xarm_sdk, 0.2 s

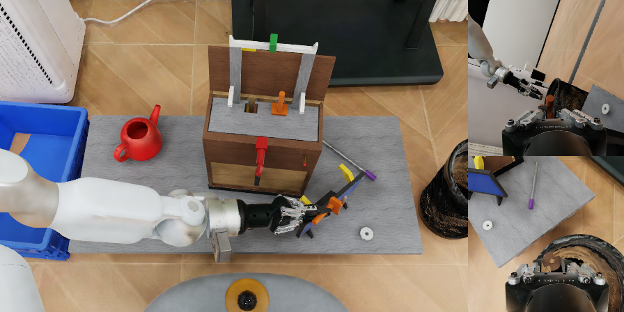R 465 -551 344, 14 33 -93, 79 -60 -10, 32. L 349 -164 397, 9 -99 -14, -35 10 -93, 11. Camera 84 27 1233, 43 0 -90, 0 -100 0
right.set_servo_cartesian([465.3, -551.0, 344.4, -174.0, -20.3, 50.8])
right.set_gripper_position(272)
left.set_servo_cartesian([348.9, -164.3, 396.9, -98.6, -19.7, -171.8])
left.set_gripper_position(91)

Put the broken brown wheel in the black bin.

right.set_servo_cartesian([468.4, -570.9, 339.5, -175.1, -19.9, 47.7])
right.set_gripper_position(0)
left.set_servo_cartesian([348.9, -164.3, 396.9, -98.7, -19.7, -171.8])
left.set_gripper_position(0)
